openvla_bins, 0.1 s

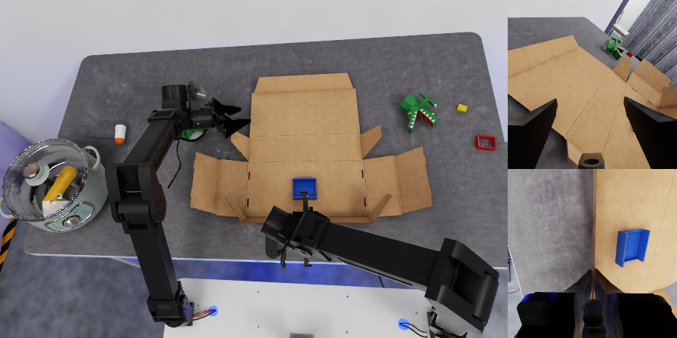R 131 133 886, 15 -4 99, -2 -100 -4, 2. L -34 -145 971, 95 -12 30, 32 50 -80, 79. Camera 944, -13 -40 -91

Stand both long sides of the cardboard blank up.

128 122 129 118 129 130 0 128 128 128 128 128 128 232
